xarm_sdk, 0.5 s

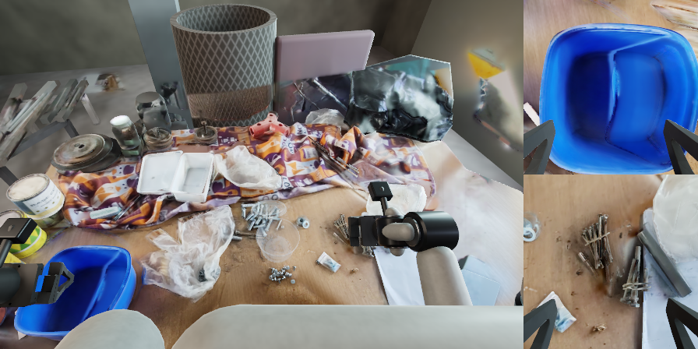R 424 -209 122, 54 1 -84, 3 -100 1, 89. L 271 486 180, 46 2 -89, 3 -100 0, 89. Base. Camera 65 60 688, 70 0 -71, 0 -100 0
right.set_servo_cartesian([424.4, -208.8, 121.7, 179.5, -32.6, 2.2])
right.set_gripper_position(843)
left.set_servo_cartesian([271.1, 485.8, 179.9, -179.7, -27.3, 1.6])
left.set_gripper_position(841)
base.move(0.0, 0.0, 0.0)

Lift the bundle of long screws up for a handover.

right.set_servo_cartesian([424.5, -208.7, 121.7, 179.5, -32.6, 2.3])
left.set_servo_cartesian([271.1, 485.7, 179.9, -179.8, -27.3, 1.6])
base.move(17.8, -1.7, -0.2)
